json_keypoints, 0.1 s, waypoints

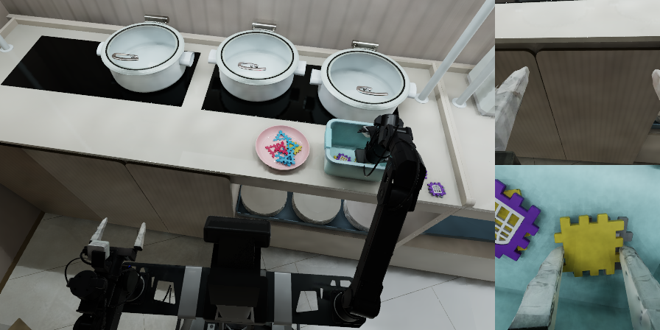R 457 -406 21, 25 1 -97, 14 -99 2, 45. L 134 330 112, 100 -1 -6, -1 -100 -6, 99. Camera -120 -27 894, 52 3 -85, 8 -100 1
{"right": {"points": [426.4, -407.7, 136.8, 452.4, -373.6, 20.0, 461.2, -438.4, 21.4]}, "left": {"points": [14.3, 330.8, 118.7, 133.6, 270.7, 108.4, 134.7, 389.7, 115.8]}}

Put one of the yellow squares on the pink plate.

{"right": {"points": [426.4, -407.6, 137.0, 452.8, -376.4, 20.3, 460.8, -435.0, 21.5]}}
